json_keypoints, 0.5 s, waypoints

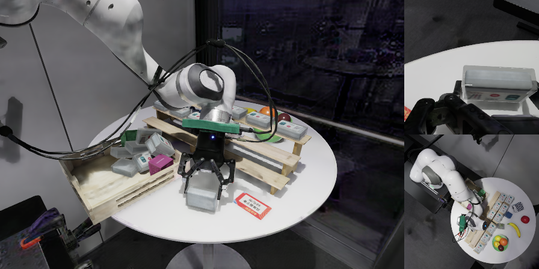R 485 -182 43, -59 -37 -72, -52 85 0, 76. Camera 200 -490 453, 60 64 -49, 73 -69 -1
{"arm": {"points": [556.6, -138.0, 128.6, 510.5, -223.0, 42.9, 460.2, -141.2, 42.6]}}

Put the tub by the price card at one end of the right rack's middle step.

{"arm": {"points": [567.5, -83.5, 211.6, 553.6, -164.3, 119.5, 528.6, -117.6, 99.7]}}
